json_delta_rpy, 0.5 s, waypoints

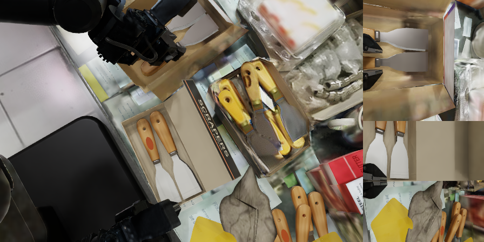R 206 -135 54, 64 -6 -77, -10 -100 -1, 2. L 392 161 33, 47 -2 -88, 9 -99 7, 28. Camera 239 -122 951, 9 14 -99, 85 -52 0

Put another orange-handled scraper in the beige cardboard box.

{"right": {"position": {"x": -0.2, "y": 0.0, "z": 0.1}, "rotation": {"roll": 0.1, "pitch": 0.0, "yaw": 0.0}, "grip": 0.00}, "left": {"position": {"x": 0.7, "y": -1.1, "z": -1.4}, "rotation": {"roll": 0.0, "pitch": -0.4, "yaw": -0.1}, "grip": 0.00}}
